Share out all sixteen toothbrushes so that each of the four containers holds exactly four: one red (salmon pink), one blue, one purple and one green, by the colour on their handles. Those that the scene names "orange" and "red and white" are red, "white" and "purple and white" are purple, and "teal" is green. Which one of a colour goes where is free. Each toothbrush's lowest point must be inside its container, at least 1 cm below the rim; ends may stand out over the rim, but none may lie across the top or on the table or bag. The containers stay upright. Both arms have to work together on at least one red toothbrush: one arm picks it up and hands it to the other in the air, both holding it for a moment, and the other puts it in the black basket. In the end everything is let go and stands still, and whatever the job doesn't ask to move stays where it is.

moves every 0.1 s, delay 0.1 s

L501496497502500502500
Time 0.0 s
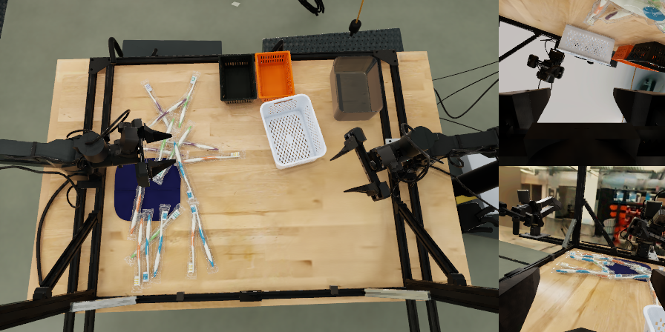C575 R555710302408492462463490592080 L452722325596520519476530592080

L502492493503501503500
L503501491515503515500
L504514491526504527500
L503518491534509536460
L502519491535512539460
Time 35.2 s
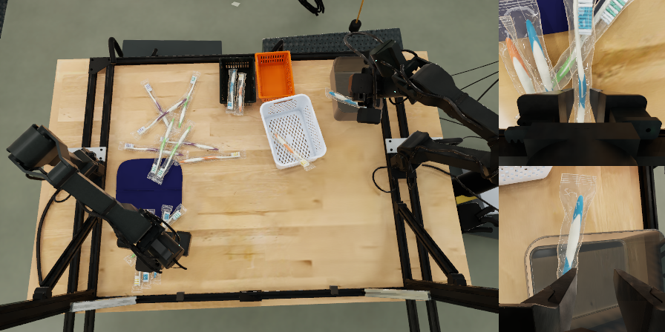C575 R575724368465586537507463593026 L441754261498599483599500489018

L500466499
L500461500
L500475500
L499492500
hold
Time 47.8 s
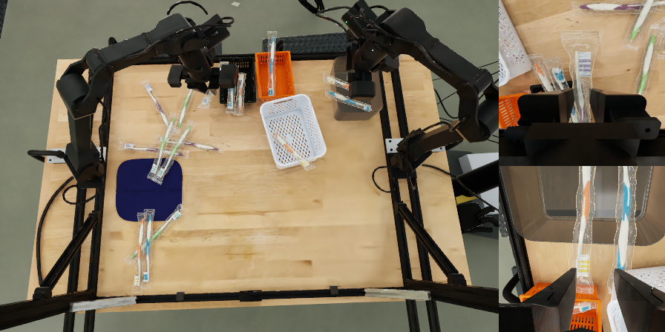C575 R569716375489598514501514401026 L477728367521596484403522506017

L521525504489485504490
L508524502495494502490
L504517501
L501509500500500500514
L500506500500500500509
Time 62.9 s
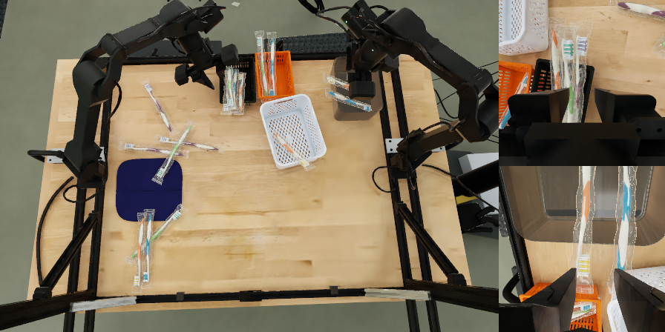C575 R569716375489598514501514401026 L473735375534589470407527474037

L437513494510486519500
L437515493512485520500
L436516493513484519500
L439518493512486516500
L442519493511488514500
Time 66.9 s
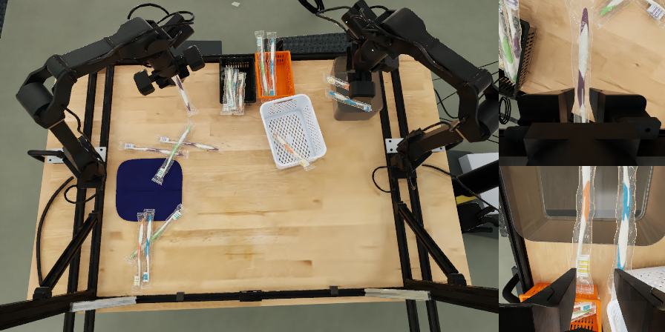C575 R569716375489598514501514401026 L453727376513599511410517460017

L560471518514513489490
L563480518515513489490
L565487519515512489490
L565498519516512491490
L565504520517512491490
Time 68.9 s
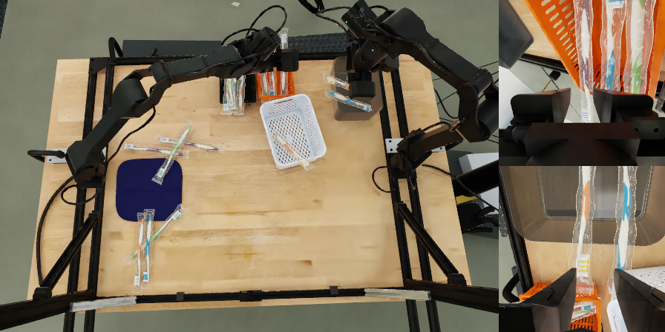C575 R569716375489598514501514401026 L525738401556567549417550526027

L490489492
L480478484
L468467475500500500512
L461461469500500500512
L454466462499501502508
L451473459498501504500
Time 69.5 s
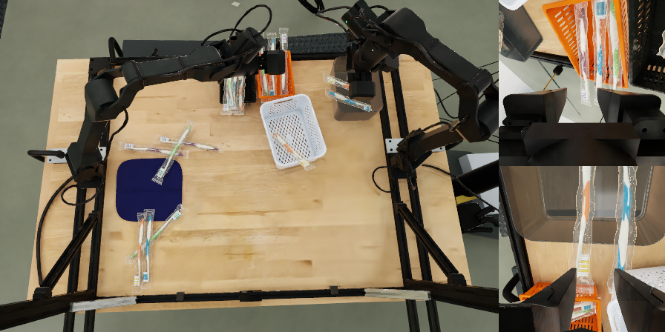C575 R569716375489598514501514401026 L513724390556567549417549526038

L448489457495503510500
L446500456494504514500
L447512455492506517500
L448520456491506518500
L448525456490507519500
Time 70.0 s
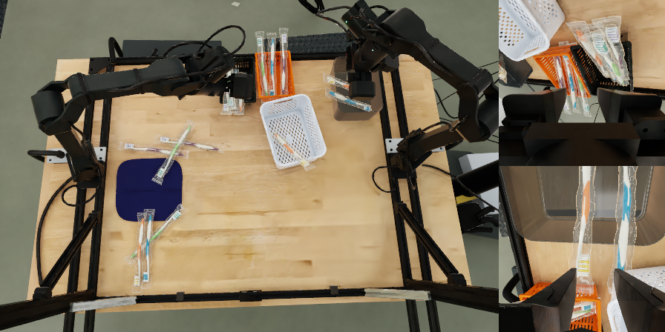C575 R569716375489598514501514401026 L485722365541584536410533528038

L448525455490508520500
L448525455489508519500
L448524457489508519500
L448524457489508518500
L448524456489508517500
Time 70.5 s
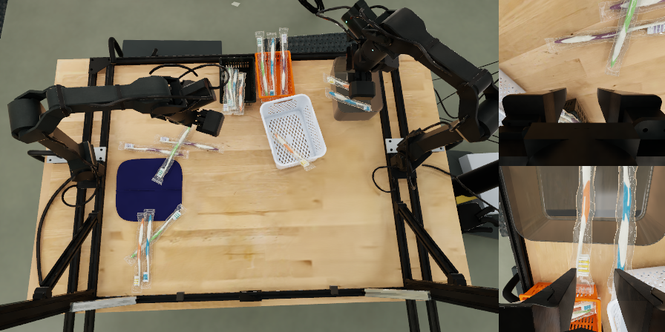C575 R569716375489598514501514401026 L460733342515598514407509536038

L449525457489507514500
L450526458490506512500
L465524470494503507500
L477523481498501503500
L490513492
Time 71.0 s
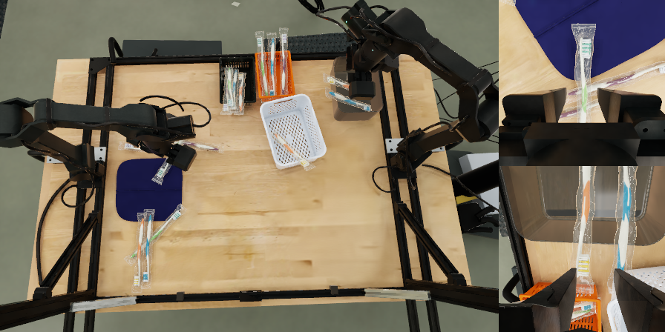C575 R569716375489598514501514401026 L441743325500600499410500544038

L497504498
hold
hold
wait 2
L500509499501501499500
L499520499
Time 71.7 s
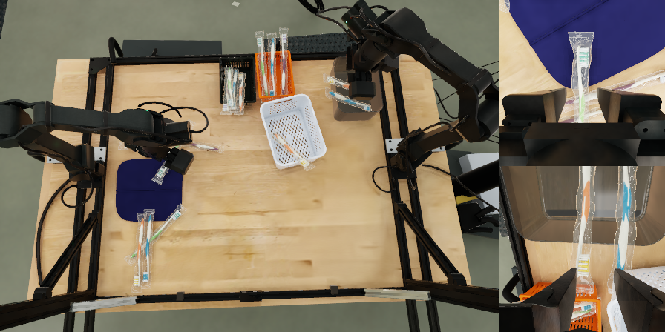C575 R569716375489598514501514401026 L440746323500600500410500543038

L500520499
L500516500
L501510500
L500507500
L500504500500500500462
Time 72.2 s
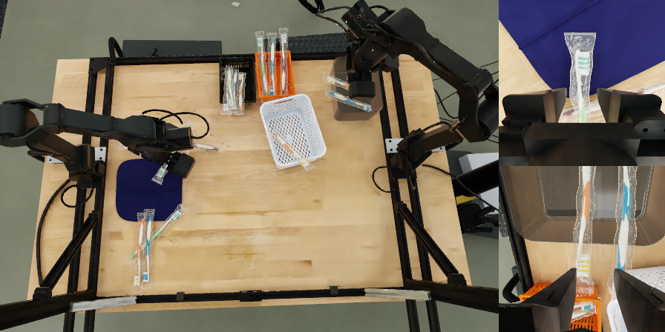C575 R569716375489598514501514401026 L440753323501600501410501544038

L499503500500500500462
L499501500500500500475
L500501500500500500483
L500489500500500500483
L498478499500500500483
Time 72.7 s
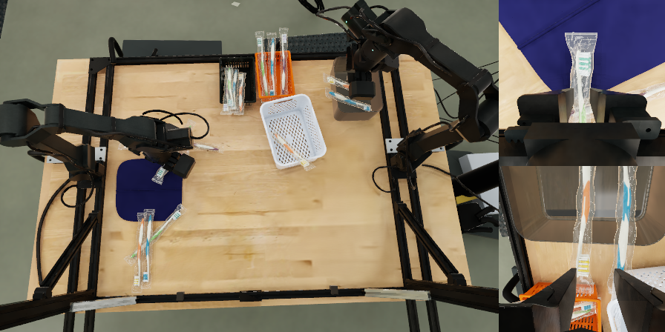C575 R569716375489598514501514401026 L440753323502600501410501544018

L499467500
L500461500
L501475500
L500492500
hold
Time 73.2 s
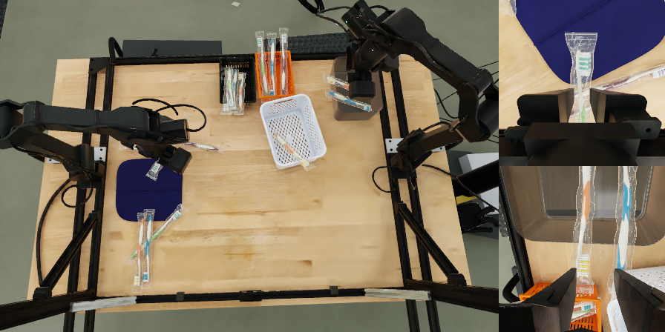C575 R569716375489598514501514401026 L440740323501600501410501544018

hold
hold
R482498500500496504500 L511490509501496495490
R464495501501492508500 L522481518502492491490
R443492503505481520513 L536472529502481476490
R432491503508472529513 L545469535502473464490
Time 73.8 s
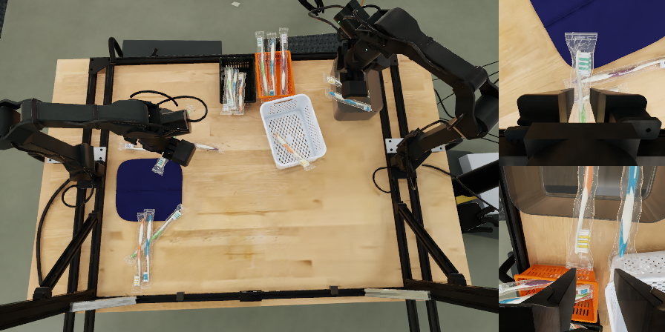C575 R559715374480597513508515401028 L445736328511599503407509537018

R426490502514467536508 L546469537498469457490
R427488502519467539500 L543470534494470456490
R429489501524470539500 L540471532489473455490
R431488502527474539500 L539471530486477454490
R432489502527480536500 L538470531483481454490
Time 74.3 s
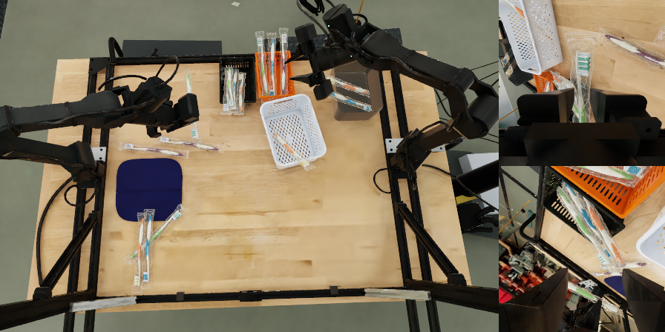C575 R523710375421560509535556425038 L466723346570569521432572489018

R433488501527484534500 L538470530481484454490
R444492501519491524500 L539469532480490455490
R455495501511496514500 L540468534480494456490
R476498501504499505500 L534471530486498469490
R492499501 L528477523492499482490
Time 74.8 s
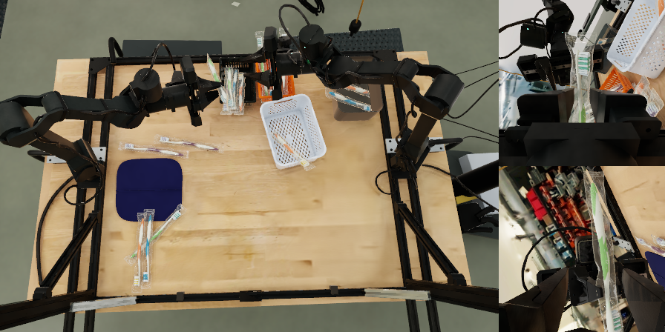C575 R495707374402519504515587453038 L486708363595508529506589455018

L515489514497499494490
L505496503
hold
hold
hold
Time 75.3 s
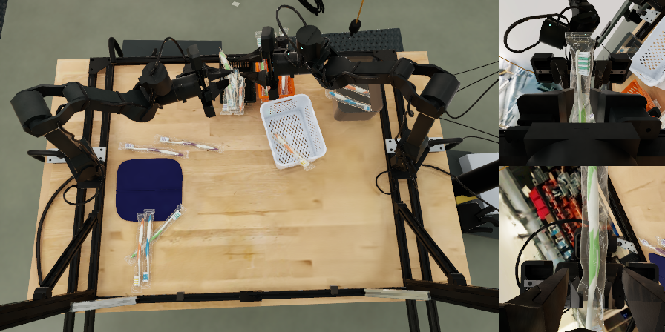C575 R494707375402519504515587453038 L492705367596500529515586451018

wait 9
R488501500
R477502501
R477502501
R483503502
R490502502
R494501501
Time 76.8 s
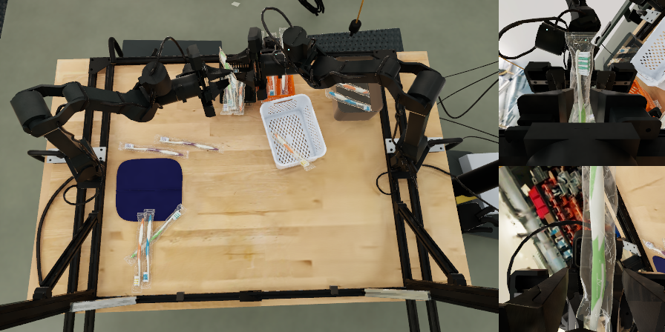C575 R486708375402519504515587454038 L492705367596500529515586451018

R497501500499500500461
R498500500499500501461
R499501500500500500474
R500501500500500500483
R500500500500500500483
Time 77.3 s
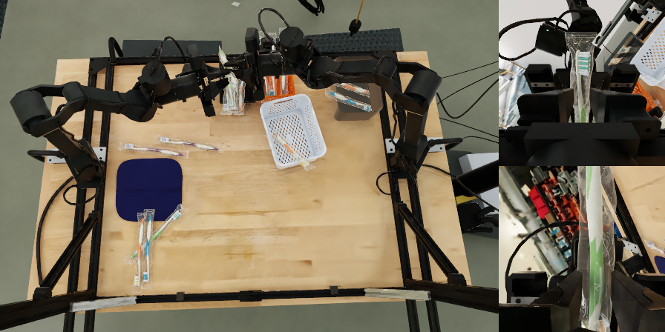C575 R484708375402518503515587453018 L492704368595500530515586451018

R500500500500500500483
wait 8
L500500500500500500522
L501500499500500500522
L500501500500500500519
L499500502
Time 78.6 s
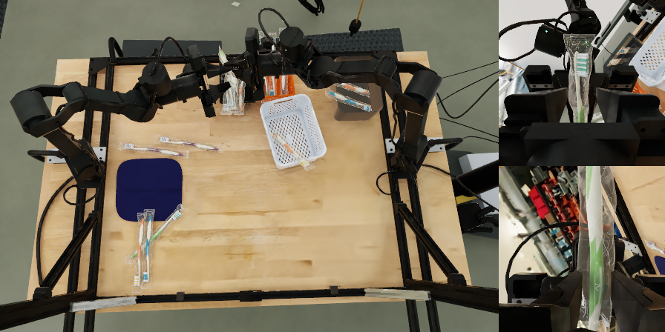C575 R484708375402518503514587453018 L492705367596500529515586451037

hold
hold
hold
R516500501497501497490 L484504494506500506500
R531500502494501494490 L468506489512500512500
R550501507484504485490 L458517484524503525500
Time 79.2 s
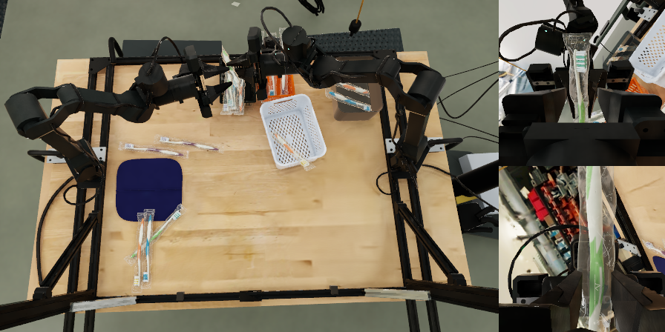C575 R488708375402521504516586451018 L488705366596503529511589455039

R561503510475507477490 L455524481533506535500
R566503512470512471490 L457527481538511539500
R565505511469515469490 L461527481536515539500
R565503511470520468490 L464525483534520538500
R567504512472524466490 L465526483533524538500
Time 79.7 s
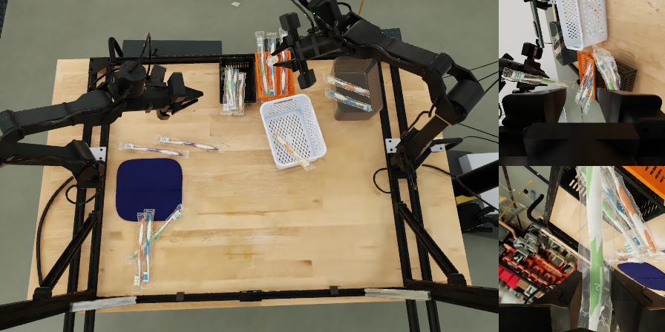C575 R522709382426567502533538414018 L465717355582552524444581516039

R567505512477525468490 L466526483530529537500
R567509512480525470490 L467524483527532536500
R564519510486519478490 L465524483523535535500
R561526509492514484490 L465525481520538535500
R551540507496506492490 L463526482515541533500
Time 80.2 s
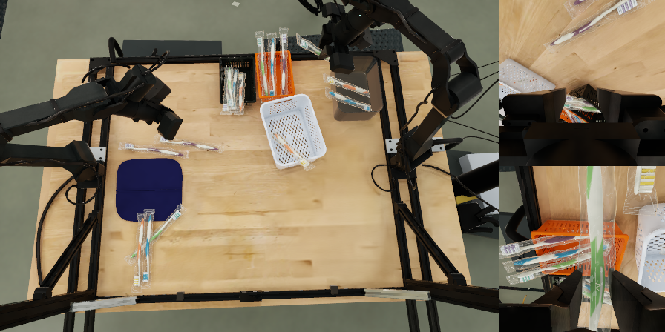C575 R554716389464593499506502400018 L448728346548587514440521578039

R544546505499502498490 L463526481511543532500
R530544502 L459530479506545531500
R521537500 L456533478503546531500
R511525499 L465532483500533521500
R508517499 L475530487499520513500
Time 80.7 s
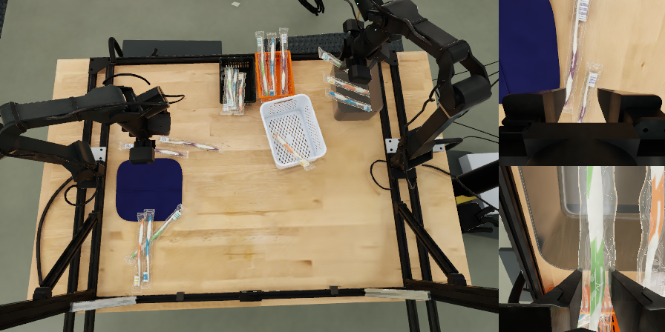C575 R569734391466594499504501400018 L431741337507600501501499600039

R503508500500500499514 L488517495499507505500
R501505499500499500509 L495506498500503502500
R500501500500499500507
hold
hold
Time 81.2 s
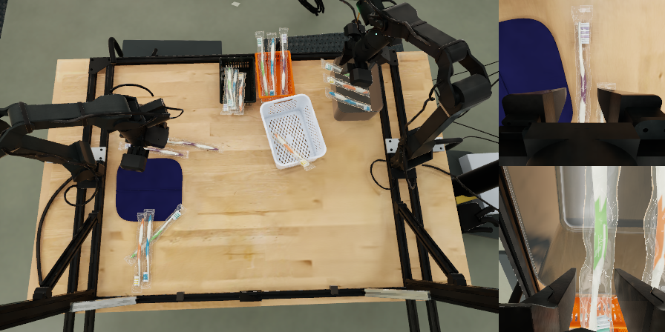C575 R570737391467594499505501400027 L427746334500600500513500599039

hold
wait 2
R505487499504502492500 L499510500
R509473499509503484500 L499519501
R509466499511503481500 L499520501
R506467497510503482500 L499517500
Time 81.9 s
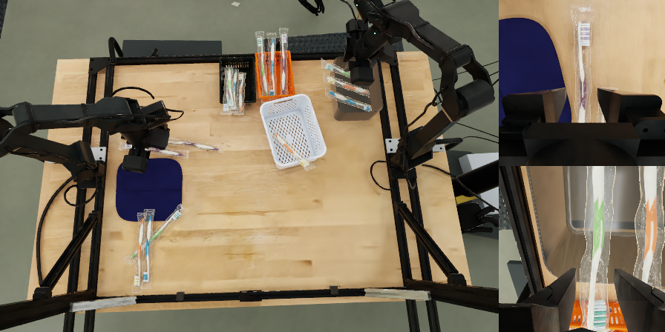C575 R573729391483598510503510401027 L427752334500600500513500599039

R502480498506502490500 L500511500
R501493500502502497500 L500506500
L500503500500500500461
L499503500500500500461
L500501500500500500474
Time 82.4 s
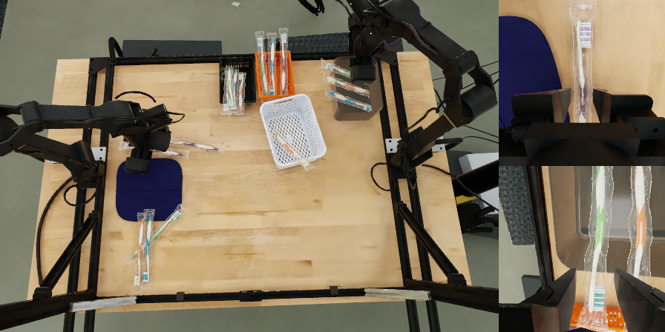C575 R573724390491598515502515401027 L426755334500600500513500599017

L499501500499500501484
L500489500500500500484
L499479500500500500484
L500467499
L499462499
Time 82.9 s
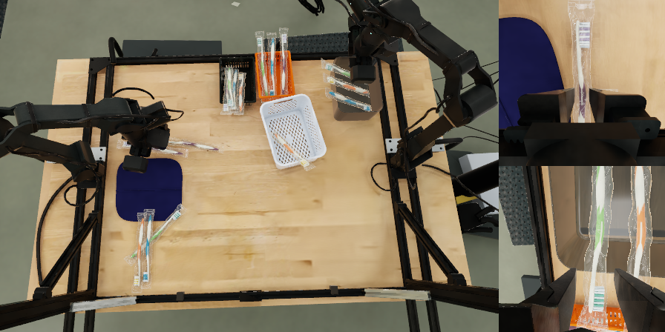C575 R573724390491598515502515401027 L426748334500600499513501599017

L499475500
L500492500
hold
hold
hold
